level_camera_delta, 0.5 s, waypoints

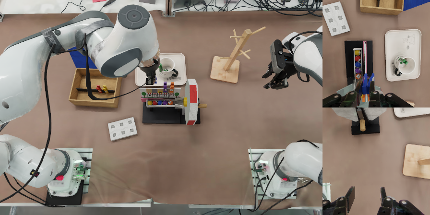R 437 741 370, -22 97 -5, 8 7 99, 45. L -41 678 368, 6 99 11, 1 -11 99, 14. Camera 1046, -1 95 32, 100 1 0

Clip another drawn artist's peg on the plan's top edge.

R500500500500500500499 L518527494494501502486
